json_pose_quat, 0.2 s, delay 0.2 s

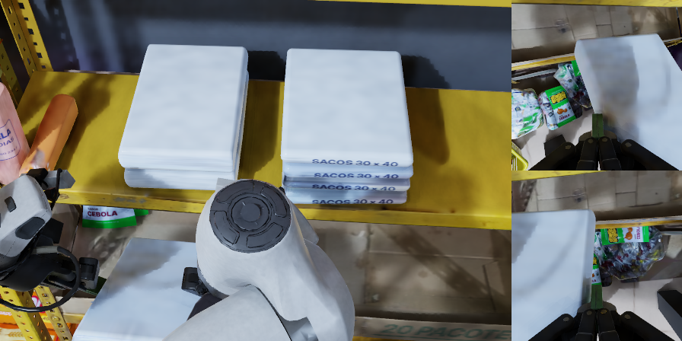R 339 42 339, 32 10 -94, -8 -99 -13, 0. L 361 223 334, 23 -47 -85, -25 -87 41, 0. Camera -108 -5 1101, 66 2 -75, 1 -100 -2
{"right": {"position": [0.339, 0.042, 0.339], "rotation": [0.058, -0.984, 0.048, -0.162], "gripper": 0.000}, "left": {"position": [0.361, 0.223, 0.334], "rotation": [0.231, 0.957, -0.096, 0.144], "gripper": 0.000}}

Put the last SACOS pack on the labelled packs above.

{"right": {"position": [0.335, 0.046, 0.447], "rotation": [0.073, -0.974, 0.020, -0.215]}, "left": {"position": [0.350, 0.205, 0.443], "rotation": [0.208, 0.954, -0.084, 0.199]}}
